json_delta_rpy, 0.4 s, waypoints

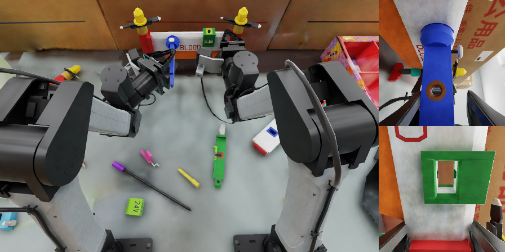R 564 -119 139, 100 6 1, -1 -2 100, 62. L 482 44 154, 74 -67 5, -1 6 100, 49. Camera 80 6 553, 43 -1 -90, -3 -100 0

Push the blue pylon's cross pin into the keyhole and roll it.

{"right": {"position": {"x": -0.3, "y": 2.7, "z": -1.4}, "rotation": {"roll": -0.6, "pitch": 0.2, "yaw": 0.0}, "grip": 0.22}, "left": {"position": {"x": 0.9, "y": 0.5, "z": -6.3}, "rotation": {"roll": 0.3, "pitch": 0.7, "yaw": 0.1}}}
